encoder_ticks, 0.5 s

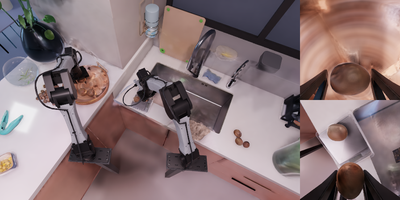R joints 32 128 87 -38 -3 -9, 377 -4 125, 13 14 -98, 66 -75 -2, 39. L joints 18 129 100 -51 -3 -16, 445 408 171, 15 10 -98, 57 -82 0, 65. Camera -141 -50 1094, 46 1 -89, 7 -100 2
2415,3502,3033,1615,2018,1947,39,2258,3520,3189,1465,2018,1863,65

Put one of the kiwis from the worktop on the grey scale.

2425,3556,3043,1650,2037,1949,36,2258,3520,3189,1465,2018,1863,66
